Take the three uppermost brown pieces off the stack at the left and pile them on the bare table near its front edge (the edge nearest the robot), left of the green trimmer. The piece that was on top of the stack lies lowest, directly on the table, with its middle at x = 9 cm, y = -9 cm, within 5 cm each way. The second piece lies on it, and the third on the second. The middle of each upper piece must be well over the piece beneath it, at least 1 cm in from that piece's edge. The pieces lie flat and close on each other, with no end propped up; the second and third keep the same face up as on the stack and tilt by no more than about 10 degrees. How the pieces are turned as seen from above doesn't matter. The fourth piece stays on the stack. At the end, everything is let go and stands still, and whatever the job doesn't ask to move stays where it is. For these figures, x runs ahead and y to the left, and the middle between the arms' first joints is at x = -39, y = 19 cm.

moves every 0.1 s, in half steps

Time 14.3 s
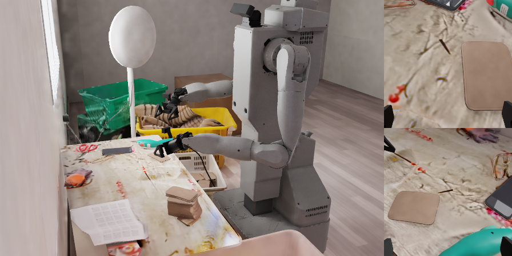C520 R460687802453542422414499551089e593658859 L462710733435551556567504574089e600685666

L526480439500498500500
L528482440
L528480440
L528482438502498501500
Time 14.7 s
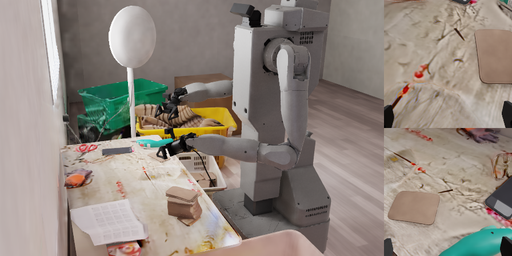C520 R460687802453542422414499551089e593658859 L466706720434551555566504575089e606684658

L527484437e539494469
L528486440
L526486444503498499500
L526486439
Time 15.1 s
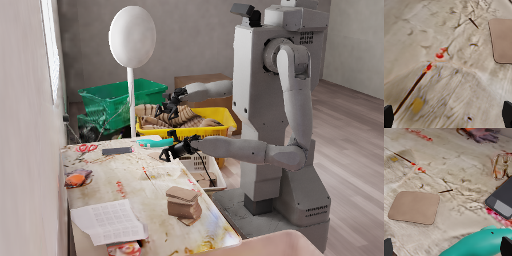C520 R460687802453542422414499551089e593658859 L470704706432551553564503577089e612682652

L526486439500498500500
L528488440500498500500
L528488440502496501500
L527488442
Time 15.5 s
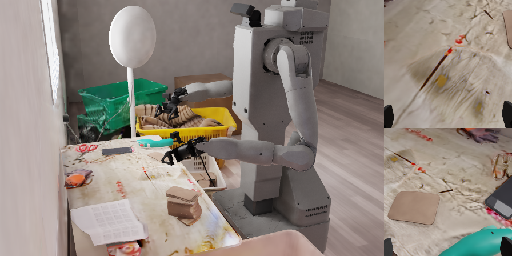C520 R460687802453542422414499551089e593658859 L474701692431551551561503579089e619680645

L528492444502498501500
L525490441499496502500
L526490439500496500500
L527492442502496501500
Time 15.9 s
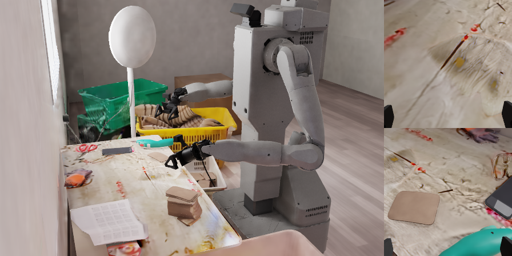C520 R460687802453542422414499551089e593658859 L478700678429551548558504582089e625677640

L525492441
L527494442500496500500
L527494442500496500500
L527492442502496501500
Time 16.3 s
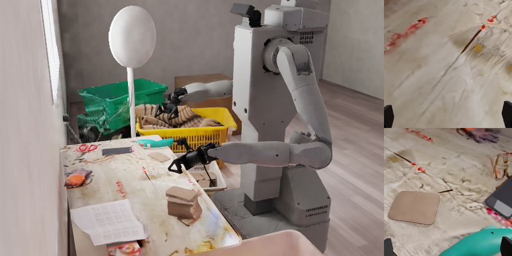C520 R460687802453542422414499551089e593658859 L482699664426550545554504584089e631673635

L524496443502496501500
L524498443500496500500
L524498443503496499500
L526500439503496499500
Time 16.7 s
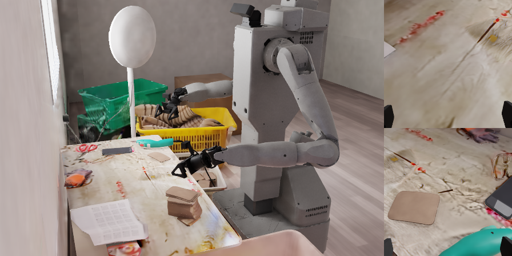C520 R460687802453542422414499551089e593658859 L486697651424550542550504586089e636670631

L525502437500494500500
L523504440e524488493
L523504442503496499500
L520504439502494501500
